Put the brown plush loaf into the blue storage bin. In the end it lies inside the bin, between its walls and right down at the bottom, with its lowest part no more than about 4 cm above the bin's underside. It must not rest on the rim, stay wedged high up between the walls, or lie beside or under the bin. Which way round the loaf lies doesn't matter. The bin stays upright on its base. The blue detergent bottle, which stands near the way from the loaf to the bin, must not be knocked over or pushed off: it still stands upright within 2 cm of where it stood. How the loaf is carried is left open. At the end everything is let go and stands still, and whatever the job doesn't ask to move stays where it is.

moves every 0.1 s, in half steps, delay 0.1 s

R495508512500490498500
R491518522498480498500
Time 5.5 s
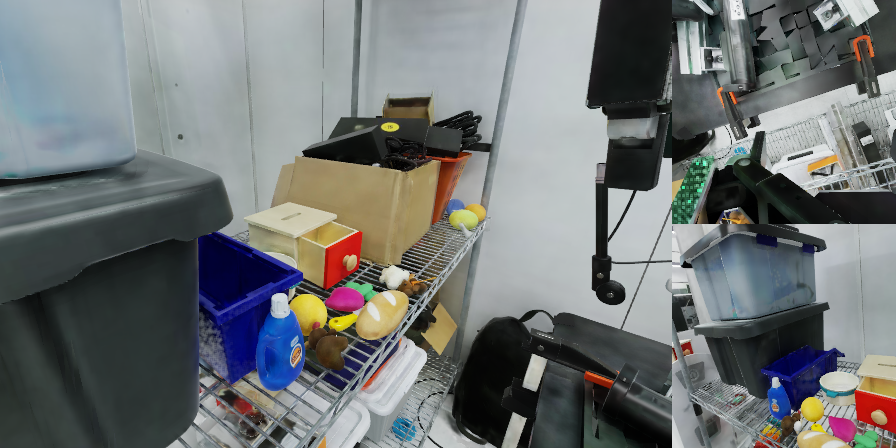C521 R548515299516599496418510443087e633409242

R482534545498460496500
R471546565496444494500
R462560584496430490500
R456570594495420488500
R449576600493416488500
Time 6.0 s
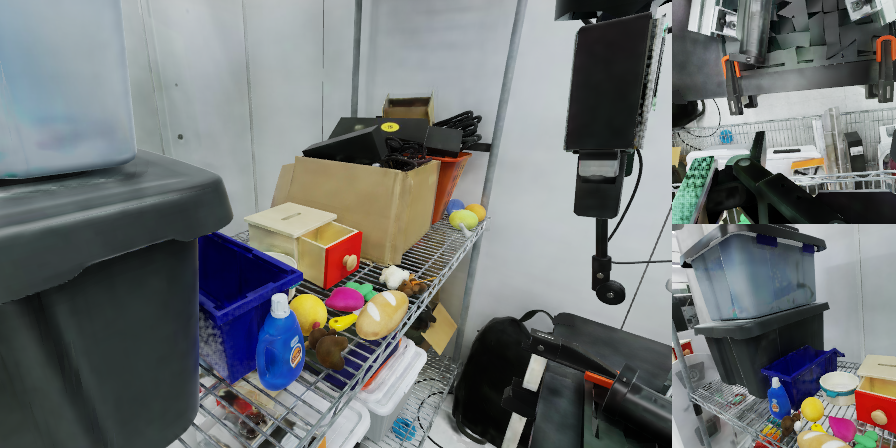C521 R546521307519598500438512423087e626407249

R447578602493412488500
R445578604493412488500
R445576606493412488500
R447576606493412488500
R447574608495410488500
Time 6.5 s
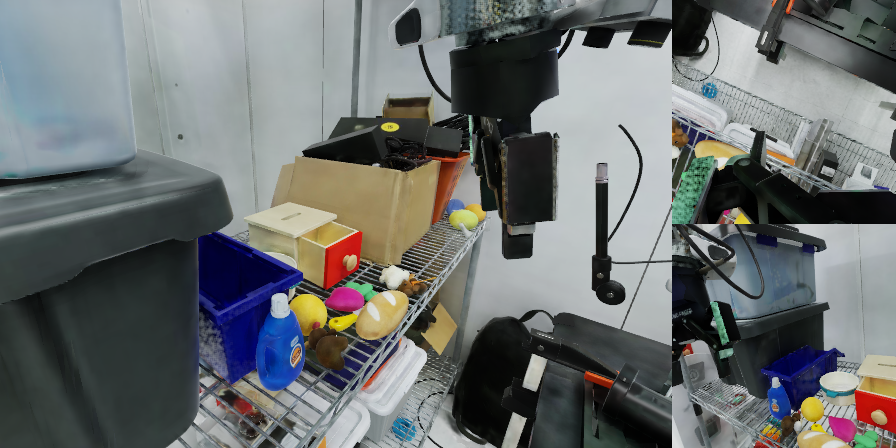C521 R539535324525597508487512401087e608407265

R449574608495410488500
R449574608495412488500
R449574608494412490500
R449576610494412490500
R451570604494418490500
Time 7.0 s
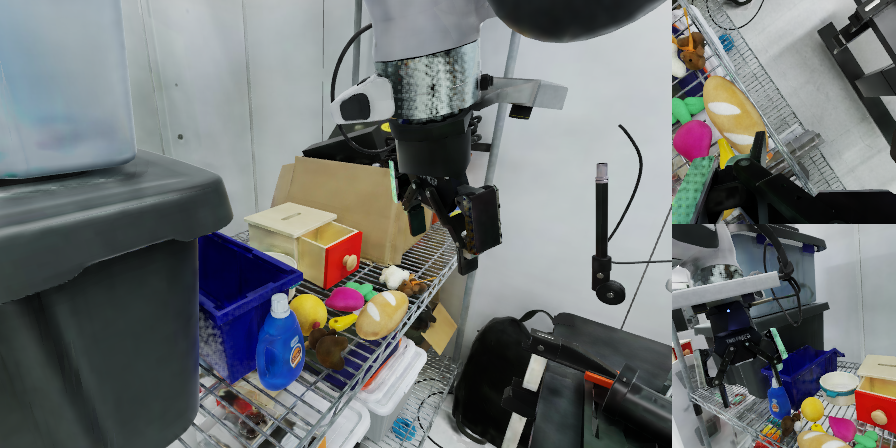C521 R531549341525595519542507409087e594412278

R455566596494424490500
R460554582496436492500
R465544570496444494500
R471530555498458498500
R476520545500468498500
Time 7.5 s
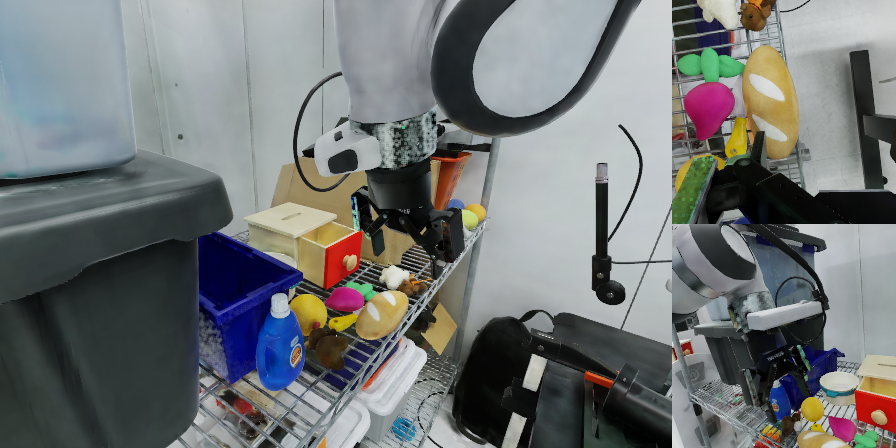C521 R525560354521595524575500434087e585419289

R483510531500478500500
R487502523502486500500
R489498518502492502500
R491496516502494502500
R493496514502494502500
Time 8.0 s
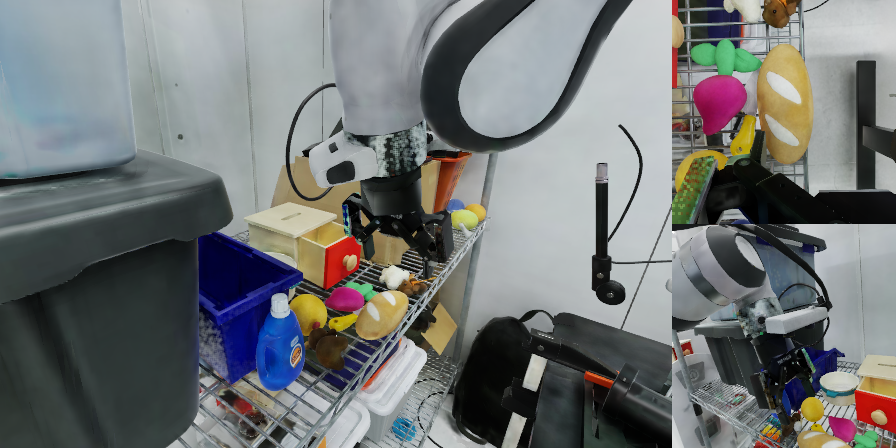C521 R523562357520594526581499441087e583422292

R493498512502494502500
R495498512502494502500
R495498512
R493498512
R493498512
R493498512
R493498512
R495498512
R496498510
R500500508
R500500506
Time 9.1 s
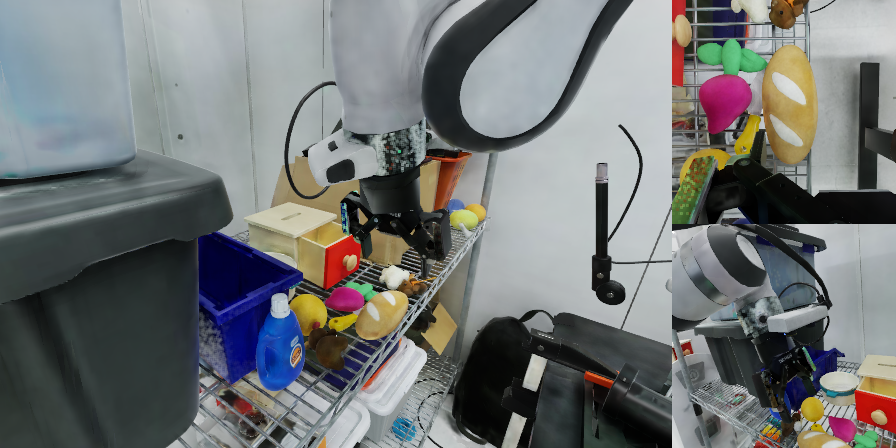C521 R522562358519594527582500443087e583422292

R500500506
R500500506
R500500506
R500500504
hold
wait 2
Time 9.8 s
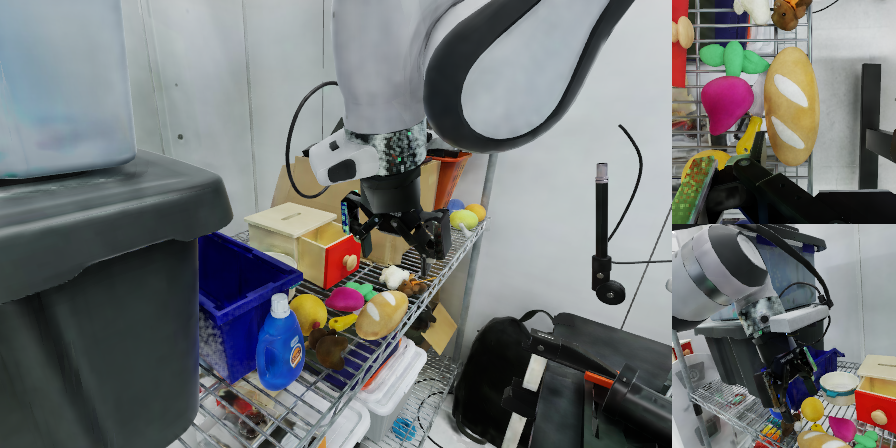C521 R522562359519594527582500443087e583422292

hold
R488520499500500500489
R478542497500500500489
R466568494498500500492
R458586492
R462574494
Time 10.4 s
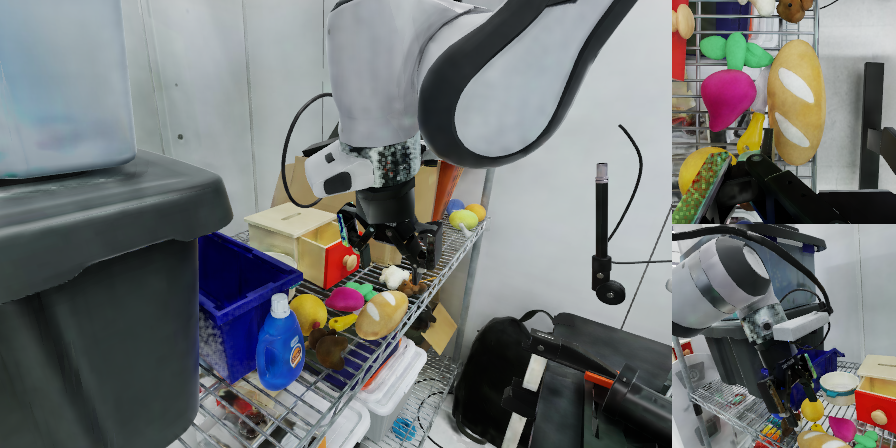C521 R520567359518595527584500445076e580424294

R470574497
R478568501
R486562501
R490550502
R492542502
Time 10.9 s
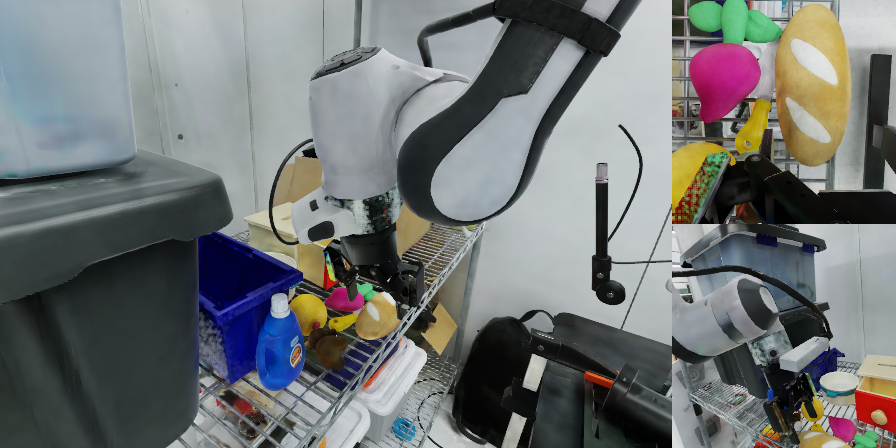C521 R517580358518595525584499445077e573433300

R492532502
R492526502504504500500
R494522500
R494520500
R496518498504504500500
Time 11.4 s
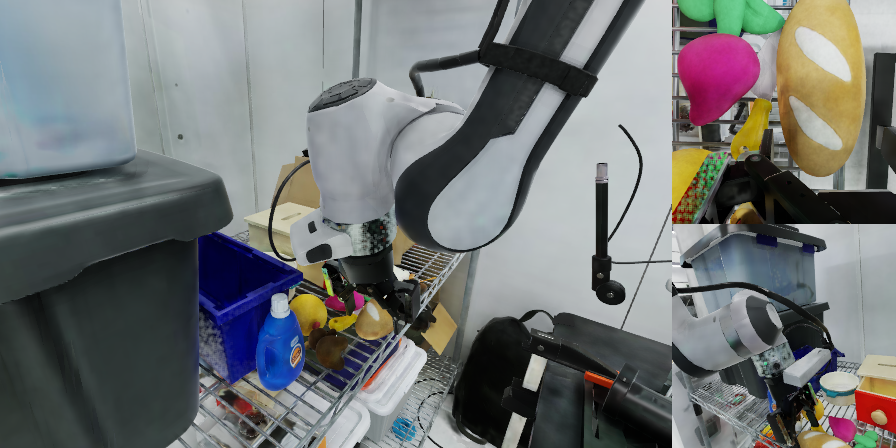C521 R516586358518595525584498446077e570437302

R496518498504504500500
R496518498504504502500
R496512498504504502500
R496506500504506500500
R496502500504506500500
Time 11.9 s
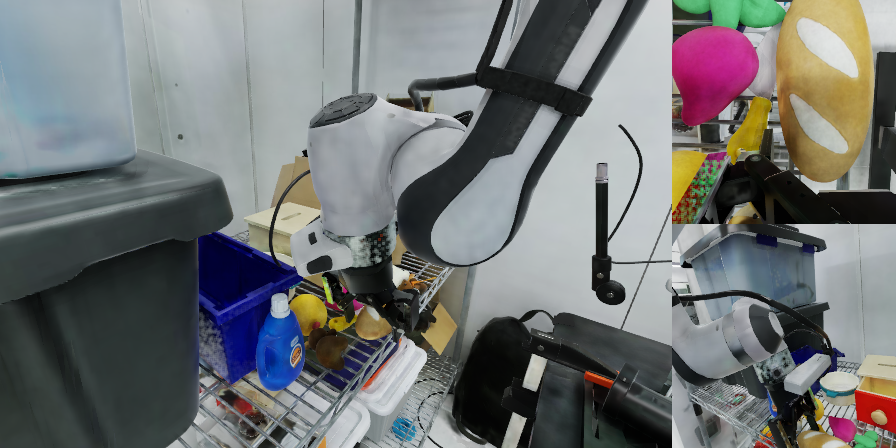C521 R516590358518595526584499446077e569439302

R496498500504504500500
R496498498
R498498498
R498498496
hold
R498498498502506500500
R498498498502506500500
R498498498502506500500
R500498496502506500500
R500498496502506500500
R500500496
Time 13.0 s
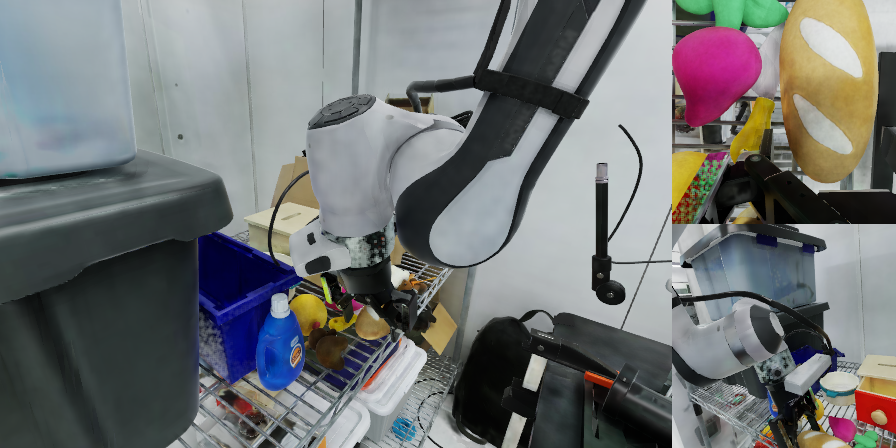C521 R516590358517595526584500445077e569439303

R500498496502504498460
R500498496502504498460
R500498496502504498460
R500498496502504498460
R502498496502504498460
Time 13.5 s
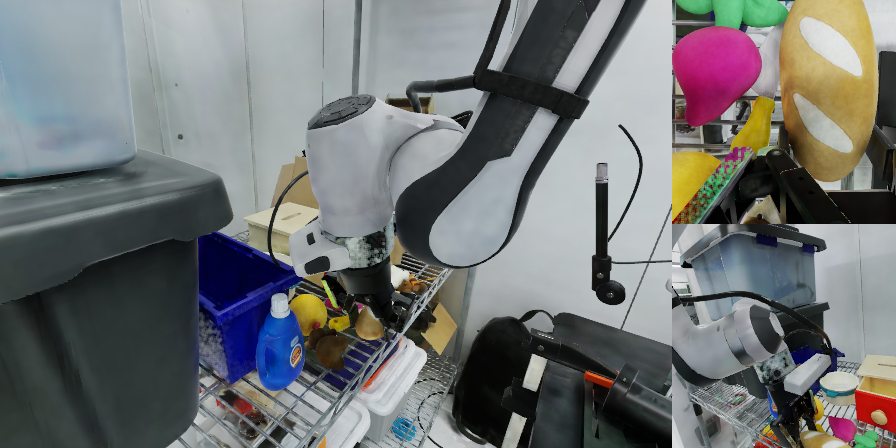C521 R515590358517595526584500445055e569439302

R502498496502504498460
R502498496502502498460
R502500498502502498460
hold
hold
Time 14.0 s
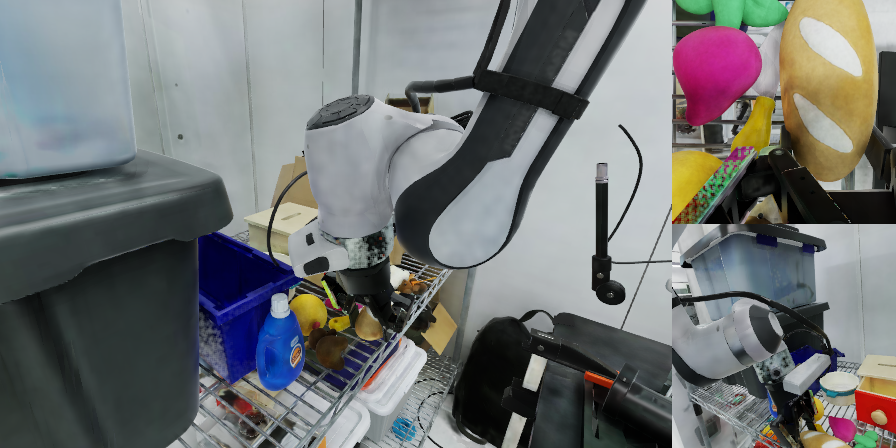C521 R515590358518595527583500445054e568439302

hold
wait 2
R502498498
hold
hold
R502484500498502500490
